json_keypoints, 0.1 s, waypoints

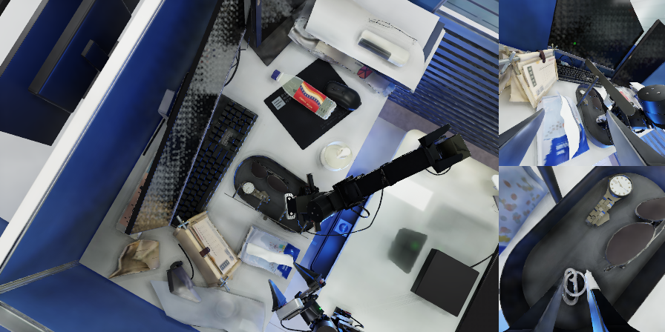R 273 45 21, 39 31 -87, 60 -80 -1, 32. L 232 242 156, 91 -39 -12, -30 -85 43, 88. Camera 418 125 1252, 4 -9 -100, -87 -49 1
{"right": {"points": [225.7, 8.3, 125.0, 257.2, 66.0, 21.4, 288.3, 24.9, 20.8]}, "left": {"points": [122.7, 287.9, 170.0, 216.1, 195.7, 178.6, 248.8, 287.4, 132.7]}}

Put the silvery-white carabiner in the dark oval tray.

{"right": {"points": [225.4, 8.5, 118.9, 265.7, 53.1, 14.5, 277.8, 37.1, 14.3]}}
